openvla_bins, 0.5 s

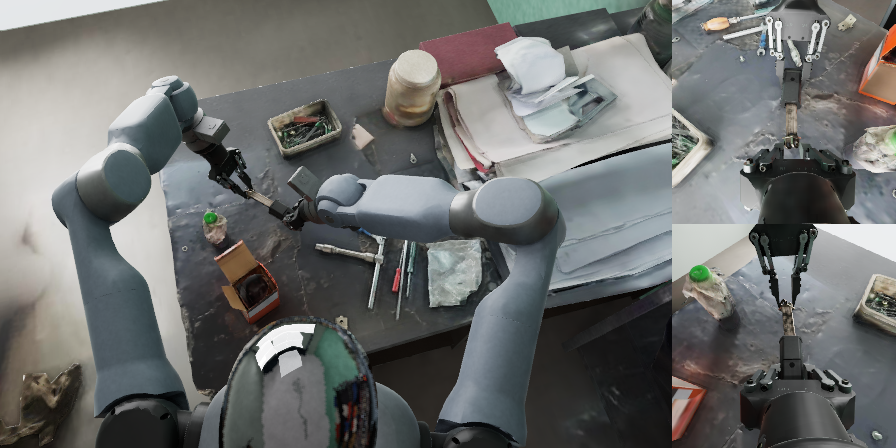R -112 -18 1304, -42 9 90, 57 -75 34, 34. L -212 -76 1320, 39 57 73, -49 79 -36, 24. Camera 1235, 1 -41 -91

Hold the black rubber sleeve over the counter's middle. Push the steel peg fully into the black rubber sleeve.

128 128 128 128 128 128 0 136 127 128 128 134 142 0
